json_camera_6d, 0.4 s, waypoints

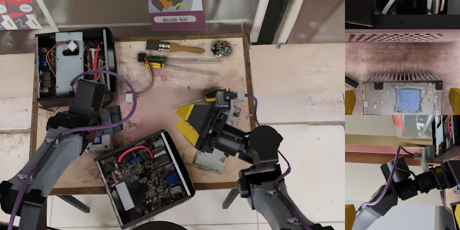R 21 8 890, -91 -40 13, 1 29 96, 92. L -196 11 1058, -4 -9 100, 99 -14 3, 87. Camera 1052, 0 -27 -96
{"right": {"position": [0.021, 0.008, 0.890], "rotation": [0.422, -0.869, 0.259, 0.006, 0.289, 0.957], "gripper": 0.092}, "left": {"position": [-0.196, 0.011, 1.058], "rotation": [-0.133, -0.987, -0.093, 0.990, -0.136, 0.027], "gripper": 0.087}}

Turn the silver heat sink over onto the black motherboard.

{"right": {"position": [0.021, 0.008, 0.890], "rotation": [0.422, -0.868, 0.261, 0.007, 0.290, 0.957], "gripper": 0.093}, "left": {"position": [-0.197, 0.022, 1.073], "rotation": [-0.127, -0.989, -0.079, 0.991, -0.130, 0.030], "gripper": 0.086}}
